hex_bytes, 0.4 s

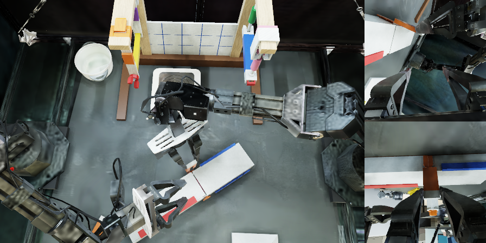R 20 727 164, 25 87 -42, 85 2 53, 28. L 1 677 80, 78 27 56, -3 -88 47, 59. Camera 836, 0 93 36, 100 0 0

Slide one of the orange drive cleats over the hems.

7F47F6811800800800C19800800800800800800000
